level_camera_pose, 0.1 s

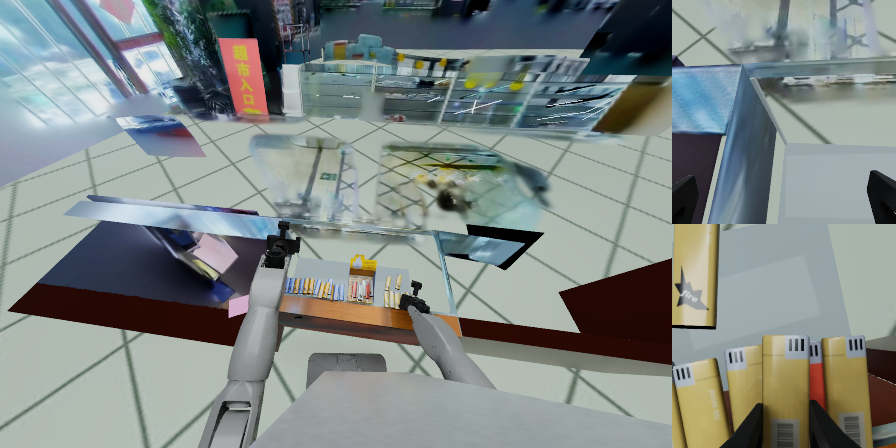R 346 974 229, 15 90 41, 94 0 -33, 24. L -229 726 439, -8 61 79, 99 17 -3, 89. Base. Camera 1003, -1 81 58, 100 1 0
R586744307515590541594500467024 L443681360492561579599517497089 B500500500

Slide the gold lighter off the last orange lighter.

R586742307513591540595501468000
